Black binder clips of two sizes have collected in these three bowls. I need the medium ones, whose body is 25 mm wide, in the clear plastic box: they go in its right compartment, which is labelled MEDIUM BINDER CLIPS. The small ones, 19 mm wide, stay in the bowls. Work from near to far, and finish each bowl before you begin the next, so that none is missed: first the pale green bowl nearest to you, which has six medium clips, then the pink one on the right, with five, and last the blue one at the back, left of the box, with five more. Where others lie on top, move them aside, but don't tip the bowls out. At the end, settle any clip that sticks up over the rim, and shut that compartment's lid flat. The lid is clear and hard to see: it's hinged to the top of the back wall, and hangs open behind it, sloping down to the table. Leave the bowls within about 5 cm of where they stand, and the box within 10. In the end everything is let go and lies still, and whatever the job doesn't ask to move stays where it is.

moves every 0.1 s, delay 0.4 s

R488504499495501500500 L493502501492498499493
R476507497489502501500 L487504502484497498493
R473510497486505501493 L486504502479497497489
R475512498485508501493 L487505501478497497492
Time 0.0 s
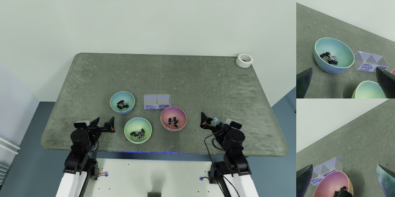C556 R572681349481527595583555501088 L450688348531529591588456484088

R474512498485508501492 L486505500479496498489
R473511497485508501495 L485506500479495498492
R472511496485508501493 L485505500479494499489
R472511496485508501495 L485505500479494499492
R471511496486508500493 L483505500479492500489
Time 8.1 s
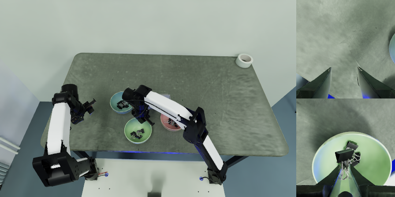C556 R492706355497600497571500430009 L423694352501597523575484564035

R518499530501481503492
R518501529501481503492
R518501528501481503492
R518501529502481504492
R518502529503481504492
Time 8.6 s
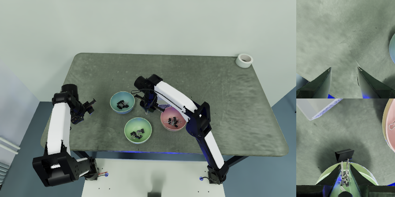C556 R502706369492600496587505451009 L423694352501597523575484564035

R518502530504481505492
R510501518503487503492
R508500517503489503492
R507501517503488504492
R511502519503489503492
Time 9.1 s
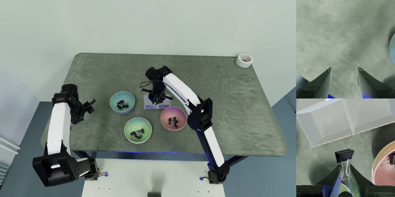C556 R512707382488599496596510475009 L423694352501597523575484564035

R507501514503493502492
R504500510503493502492
R502499510503493502492
R503500512503494503492
R504501510502494502492
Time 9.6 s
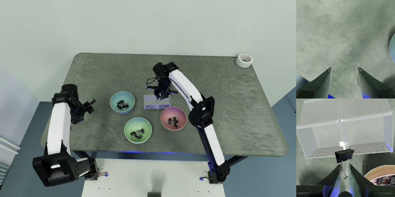C556 R517707389485599497598514488009 L423694352501597523575484564035

R503500509503495502492
R502500508503495502492
R502499510503495502492
R502498510503495502492
R501500506502497502492
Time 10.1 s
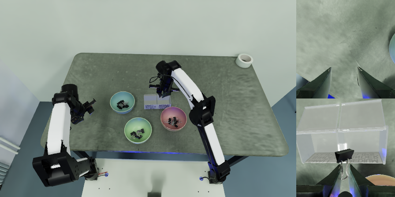C556 R519708393484599498599516496009 L423694352501597523575484564035

R499500502
R497498503
R497496504
R497497504
R498498503
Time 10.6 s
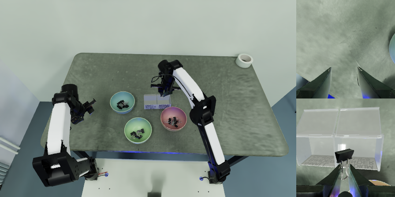C556 R521709394483599498599517500009 L423694352501597523575484564035

hold
hold
hold
hold
R499512500498498498492
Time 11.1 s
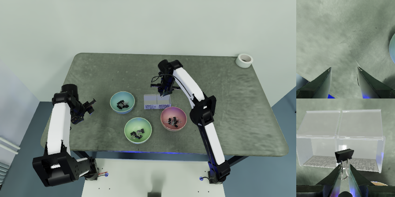C556 R520708395482598500598518501009 L423694352501597523575484564035

R497523499496497497492
R498532497494498496492
R499532496495499496492
R500528498497499498492
R500527500
R500523501
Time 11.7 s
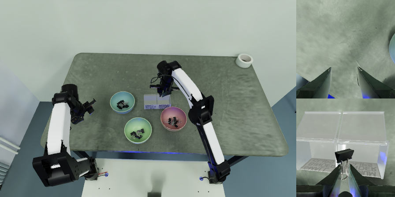C556 R519714396484599496599516503009 L423694352501597523575484564035

R499517502
R499508502501500500514
R500503501501500500506
hold
hold
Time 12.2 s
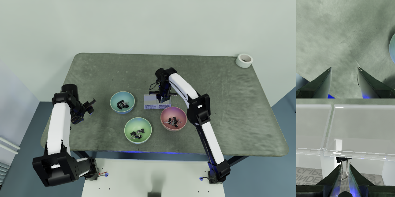C556 R519726395486599493599515503009 L423694352501597523575484564035

hold
hold
hold
R501484500
R500468500
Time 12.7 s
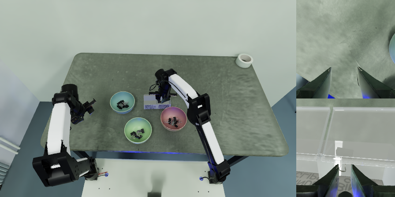C556 R519727395485599494599515503015 L423694352501597523575484564035

R498457494502497500500
R498458487503494501500
R491470478502492500505
R485482473501492499505
R481497468498492497505
R481502469497493497500
R482501471499494498500
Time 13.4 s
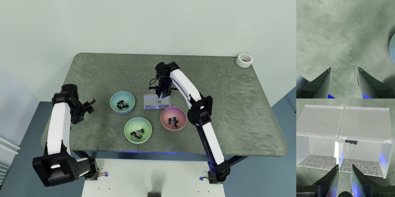C556 R517708393483599499598517510016 L423694352501597523575484564035

R482501472500495498500
R480500472501496499505
R480501472501496500505
R481500472502496500505
R481500472502496500500
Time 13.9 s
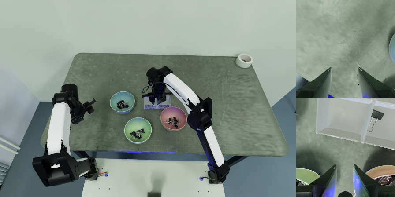C556 R508708377488599493597513522021 L423694352501597523575484564035

R480500472502496500500
R480501472501496500500
R481501472501496499505
R481501472501496499505
R483501474501496500505
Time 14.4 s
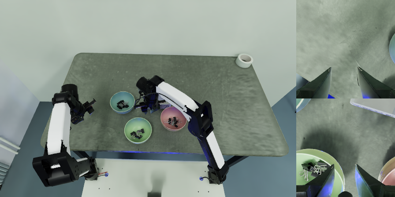C556 R498708362489599493594513531027 L423694352501597523575484564035

R486500478501497500500
R488500483501498500500
R493500491
R495501492501500500500
R495501493501500499500
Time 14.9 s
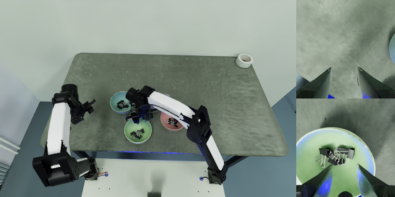C556 R490709349490599493591512540033 L423694352501597523575484564035

R494500491501499500500
R495500492
R496501494500500499500
R495500495501500500500
R496501494501499499500
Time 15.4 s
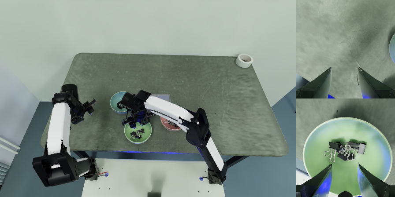C556 R486709344490599494590511543033 L423694352501597523575484564035

R497502494
R498501497
hold
hold
hold
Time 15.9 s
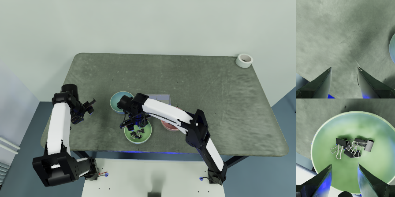C556 R484708341490599494589511545033 L423694352501597523575484564035

hold
hold
hold
hold
R497510497500494500496
R494520494500487500500
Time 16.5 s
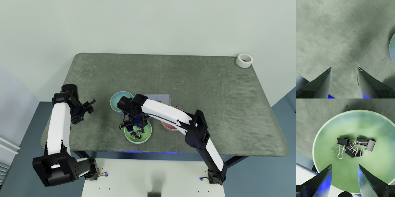C556 R484709341491599495589511544033 L423694352501597523575484564035

R491528493500486500494
R491530494500489501500
R493528497500493502500
R494526499500497502500
R494520499
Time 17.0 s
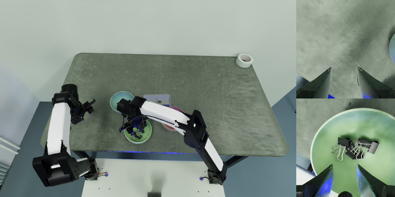C556 R483715339493600493584509553029 L423694352501597523575484564035

R495514499
R496506499
R497501499
R498501499499499501473
R498501499499499501473
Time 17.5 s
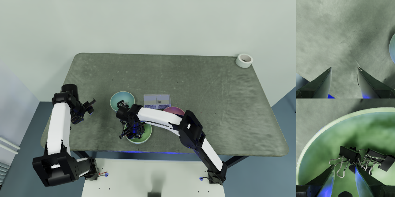C556 R481726338493600493582509557027 L423694352501597523575484564035

R498501499499499501487
R498500499
hold
hold
R501491501
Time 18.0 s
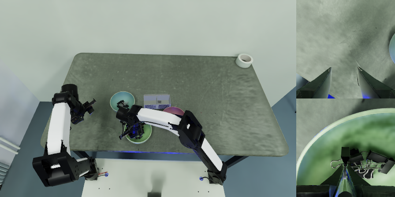C556 R481727338493600493582510557002 L423694352501597523575484564035

R502482501
R509470500501500499499
R515463499
R521458499502500497499
R525458498503500496499
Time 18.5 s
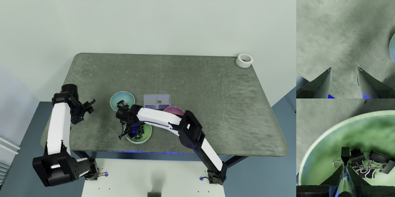C556 R481724338492599493581511557002 L423694352501597523575484564035

R519474498502500496499
R510490500
R504500501
R503500501
R503499501
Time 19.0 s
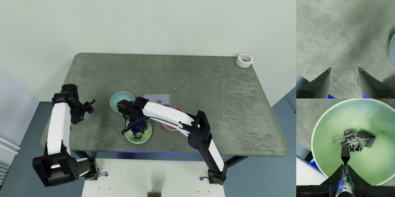C556 R488706337493600495581508557002 L423694352501597523575484564035

R502499501
R502499501
hold
hold
hold
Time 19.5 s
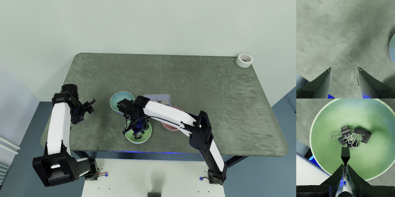C556 R488707337495600495581507558002 L423694352501597523575484564035

R508499513500508500499
R515499525499516500499
R520499532499521500499
R520500531499522500499
R518499529499521500499
R518499530498521500499
R518500530498521500499
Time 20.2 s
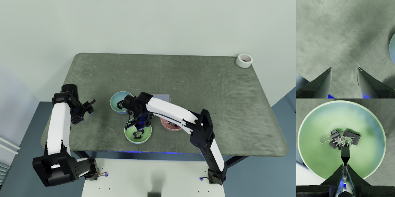C556 R494706345495600496589506544001 L423694352501597523575484564035

R519502529498521500499
R518502528498522500499
R518501529498522500499
R518502529497522500499
R518503529497522500499
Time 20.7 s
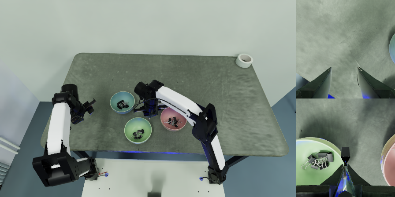C556 R504706361494600497599506513002 L423694352501597523575484564035

R519503529497522500499
R519503529497522500499
R519504529498523500499
R518505528498523500499
R518505528499522501499
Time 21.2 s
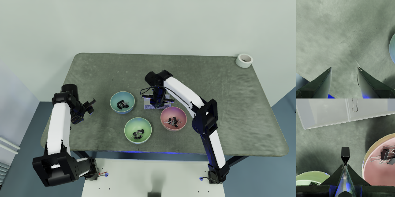C556 R513706376493600497597506478002 L423694352501597523575484564035

R519505528500522502499
R516509526499521502499
R513514523498520501499
R507525512496512499499
R503533503495505498499
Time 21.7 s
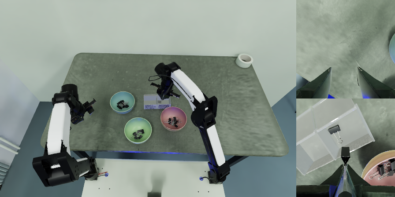C556 R523707391491600500584507446002 L423694352501597523575484564035

R498536499496502499499
R497536499
R496529500
R496521502
R496509502502500501514
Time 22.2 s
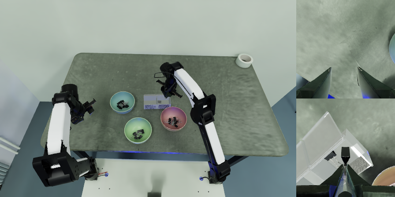C556 R528718396493600496574503433002 L423694352501597523575484564035

R496502501501500501507
R497499500
R499500500
hold
hold
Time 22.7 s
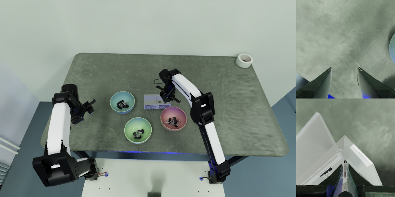C556 R527727396493600497574503433009 L423694352501597523575484564035

hold
R499486499
R499470499
R499463497501494500500
R499464494502488500500
R496472487502482499505
R493476483503479499505
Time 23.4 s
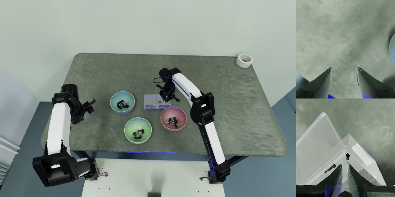C556 R526721398491600499574505433006 L423694352501597523575484564035

R487487476502478498505
R484495473502479498500
R482500472503480498500
R481500474504481499500
R481499475505481500505
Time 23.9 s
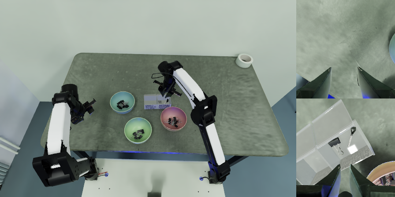C556 R523708391492600499588507453011 L423694352501597523575484564035

R481500475505481500505
R481500475505482500505
R480500474504482499500
R480500474504482499500
R481500474505481499500
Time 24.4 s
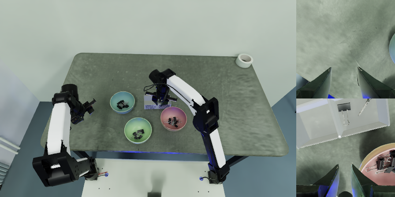C556 R514708376493600500598507482016 L423694352501597523575484564035

R481500474505481500505
R480499474504482500505
R480500474504482499505
R481500474504482499500
R483500476504483499500
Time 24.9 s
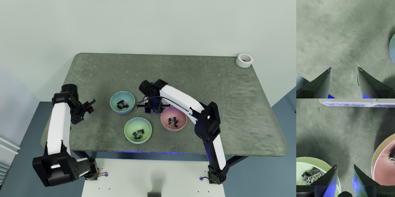C556 R504709362494600503599505512021 L423694352501597523575484564035

R485499480504486499500
R488499484503488500500
R493499492502493500500
R494500495502494500505
R493499494503494500505
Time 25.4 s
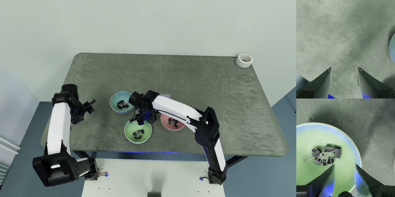C556 R496709349495600506592502538025 L423694352501597523575484564035

R492500492502494500500
R494500494502495500500
R495500496502495500500
R495500495502495500500
R494500495501495500500
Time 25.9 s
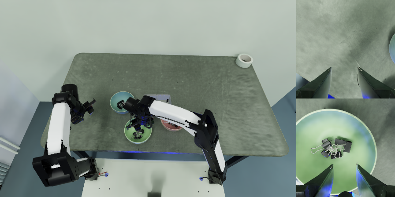C556 R492709344495600507588501548029 L423694352501597523575484564035

R495501496501496500500
R497501498
hold
hold
hold
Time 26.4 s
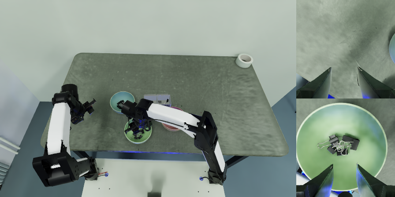C556 R490709341495600508585500553029 L423694352501597523575484564035

hold
hold
hold
hold
R500500500502477498500
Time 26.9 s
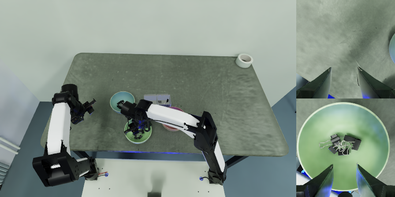C556 R490709341495600508584500554029 L423694352501597523575484564035

R500500500503454496500
R500499500504441494500
R500499500504438494500
R501504502503453492500
R503509504502469491500
R504512505502479489505
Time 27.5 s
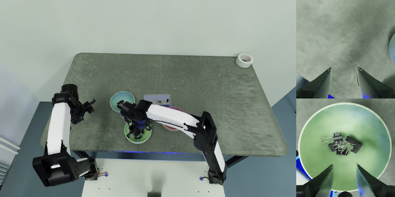C556 R490709341495599509553495585029 L423694352501597523575484564035

R504511505502481489505
R505510504501482489505
R505511504500483489500
R505511504500483489500
R505511503499482489500
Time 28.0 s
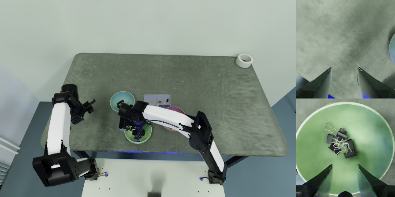C556 R491713344504599513501487599034 L423694352501597523575484564035

R505514503499487492500
R506518503499492494500
R505523504499496497500
R505526505
R503521504
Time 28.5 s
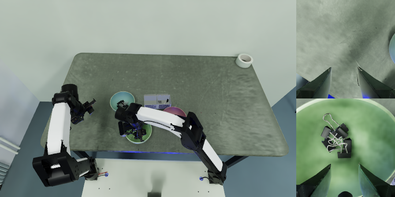C556 R493719346516597517473488596036 L423694352501597523575484564035

R501514503
R500506500
R500502499
R501501499498501500464
R502501499498501500464
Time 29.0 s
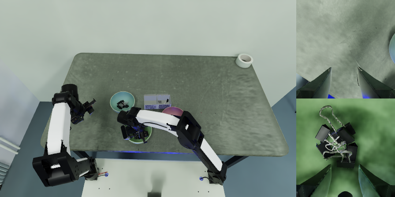C556 R495729348519597517469489594036 L423694352501597523575484564035

R501501498498501500477
R501501498498501500477
R501501499499501500477
R500492498
R498483496
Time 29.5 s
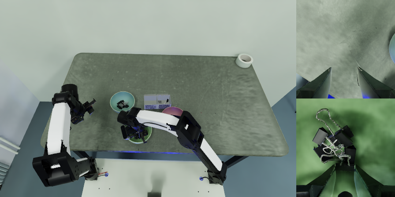C556 R495729348518597518469489594024 L423694352501597523575484564035

R498471495498500502490
R498462494496500503490
R500454495494500505490
R503452496493500505490
R504470496495499503490
R503489496
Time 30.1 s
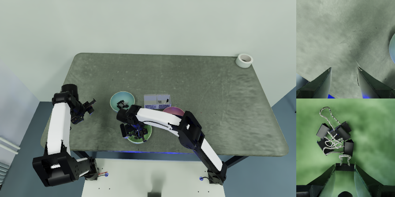C556 R494720348516598515470490595024 L423694352501597523575484564035

R501500496
R500500498
R500499498
R500499498
R499499498
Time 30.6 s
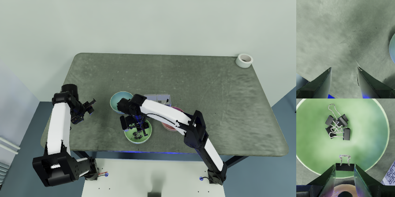C556 R494708347511599510471493595024 L423694352501597523575484564035

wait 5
R507500512500492500490
R514499524500484500490
R517498534500479500490
R517497536501478501490
R517499534501477500490
R517498534501477500490
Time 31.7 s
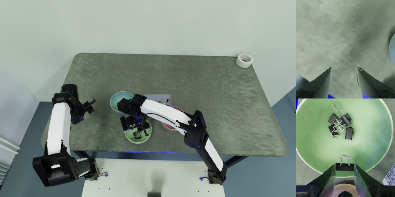C556 R497708350511599509461496592024 L423694352501597523575484564035

R517499534501477499490
R518499533501476499490
R517499533501476499490
R516500532501476499490
R515501531501476499490
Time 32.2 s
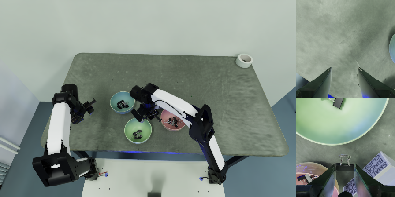C556 R506708366507599512433496574024 L423694352501597523575484564035

R515503530500476499490
R516503530501476499490
R516503529501477499490
R515503530501477498490
R516504531501476498490
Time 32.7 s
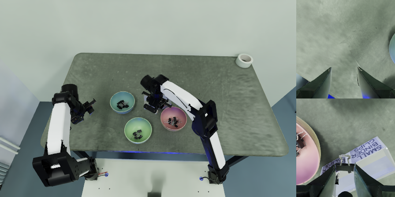C556 R515708381504599515411496546024 L423694352501597523575484564035

R516506529501476498490
R516508527501476498490
R510517518501483498490
R507526512501490499490
R501532504500495499490
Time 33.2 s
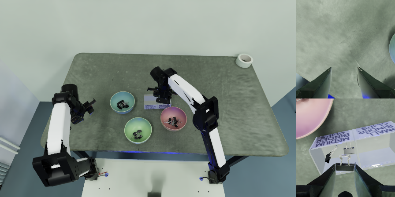C556 R523709396500598518401498512024 L423694352501597523575484564035

R500533502
R499527501
R499521501
R499511501501500500514
R500505501501501500506
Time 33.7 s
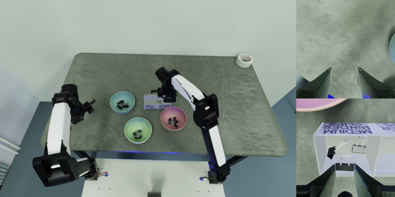C556 R526721400499598518400500495024 L423694352501597523575484564035

hold
hold
hold
hold
hold
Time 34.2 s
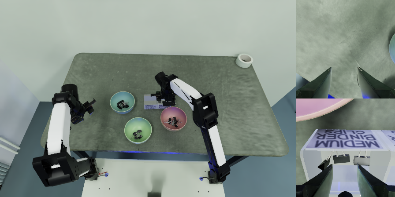C556 R526726400498598518400499495030 L423694352501597523575484564035

R501482500
R501465501
R497455493499499500500
R494455485497499499500
R488473474496499498500
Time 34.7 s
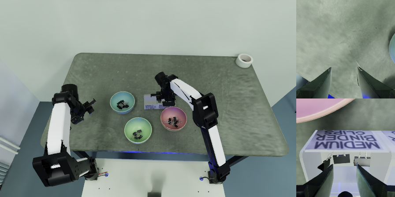C556 R526725401498598519400499496030 L423694352501597523575484564035

R484489468496500498500
R481501466496500498500
R480500468
R481500469499501499504
R480500470
